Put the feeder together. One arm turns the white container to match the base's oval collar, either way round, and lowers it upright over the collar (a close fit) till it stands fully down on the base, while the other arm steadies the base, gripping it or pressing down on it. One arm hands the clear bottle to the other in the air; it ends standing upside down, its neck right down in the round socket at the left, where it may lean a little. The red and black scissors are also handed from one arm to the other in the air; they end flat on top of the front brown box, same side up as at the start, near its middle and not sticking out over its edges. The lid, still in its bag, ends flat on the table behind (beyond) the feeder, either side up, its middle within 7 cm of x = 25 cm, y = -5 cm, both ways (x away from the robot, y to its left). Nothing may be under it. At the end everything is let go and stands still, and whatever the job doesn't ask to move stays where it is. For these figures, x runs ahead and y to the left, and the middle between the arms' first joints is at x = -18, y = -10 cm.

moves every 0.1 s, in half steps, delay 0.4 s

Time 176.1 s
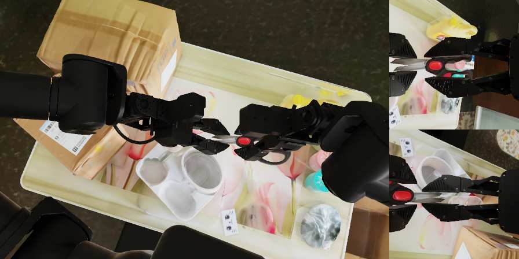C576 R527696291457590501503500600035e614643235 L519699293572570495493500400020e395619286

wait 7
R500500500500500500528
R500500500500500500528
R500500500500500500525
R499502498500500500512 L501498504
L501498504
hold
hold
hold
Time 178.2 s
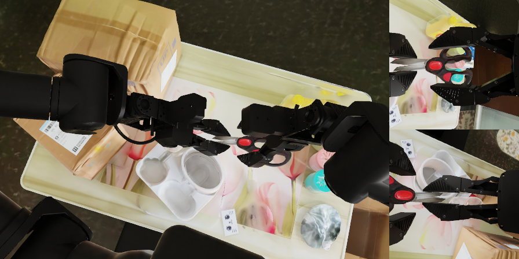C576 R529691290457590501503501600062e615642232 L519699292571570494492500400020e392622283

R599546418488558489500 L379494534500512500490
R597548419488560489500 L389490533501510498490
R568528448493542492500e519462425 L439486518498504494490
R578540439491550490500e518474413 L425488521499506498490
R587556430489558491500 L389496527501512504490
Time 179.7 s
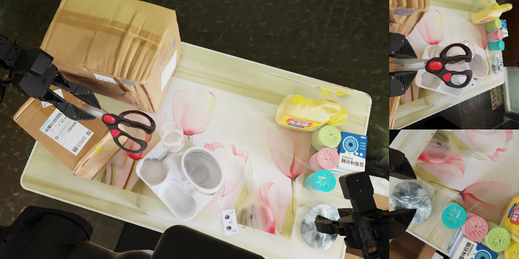C576 R587729247497599513598500519046e625643177 L436700311560575473456502410020e373669253

L397550518495508506490
L414546513495506506490
L449530505495502506490
L474520495496498507490
L494506495
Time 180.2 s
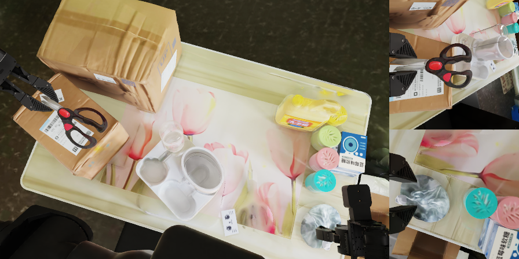C576 R590739241499600509600500507039e624645172 L408711318556576467446503416020e373656262

hold
hold
hold
hold
R499524496 L501526502
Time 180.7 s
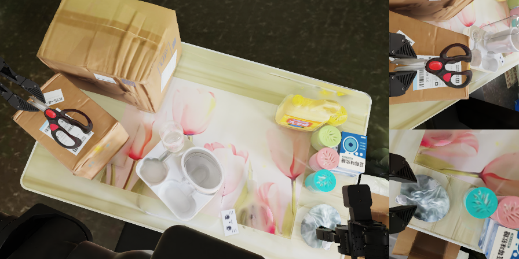C576 R590739241499600509600500507039e624645172 L402714319554577465444501417020e376651270

R500548494500502500500 L504550505
R497566489 L496550495495502506490
R495572491 L491534490495500506490
R495560491 L497514497498500501533
R495546491 L498506499498500501533
R497530497 L497504497499502502529
R497518497 L497502497499500502513
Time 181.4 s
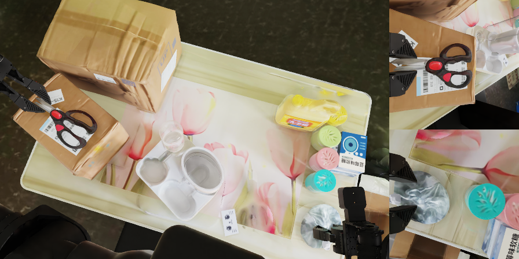C576 R591753240500600510600500505039e624647174 L402722320554577466445502417021e379650275

R498508501500500500461 L496478499
R498502501500500500461 L494454500
R498500501500500500472 L490426509e485482479
R499504496500500500488 L488410514e504442505
R499470496500500500488 L476422511
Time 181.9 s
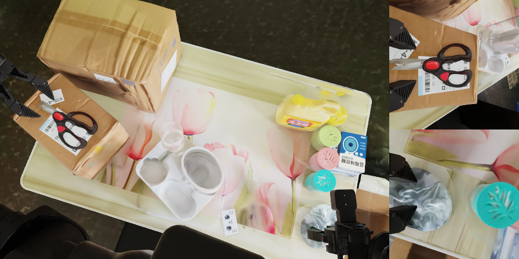C576 R590758239500600509600500505030e625648176 L401721319552577464445499417052e380648276

R499438496498500501488 L461434508e544406549
R503406510 L461476497497500509500e533444534
R504394513 L472510483492502509500
R504400513 L489508491
R504412513 L495502497
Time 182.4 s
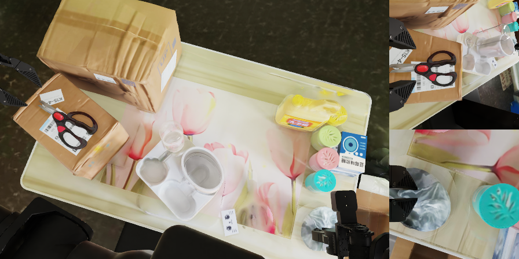C576 R590753238499600507600501505014e624647174 L400701324557576468446506416052e380640276

R503450510 L496500499
R505482509 L497502497
R501496502
R501496502
hold
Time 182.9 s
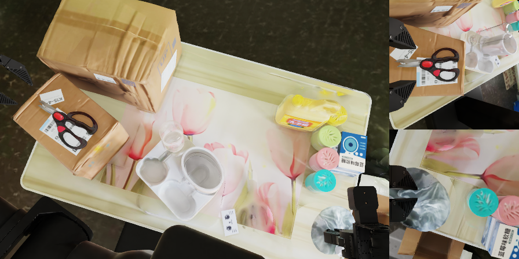C576 R590732239499600509600501505014e623644169 L397702322554577466445502416052e384634280

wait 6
R477500521502502499490 L500500500500500500500
R457500544500506500490
R428502566498506501490
R417502584498506501490
R406502591499506502490
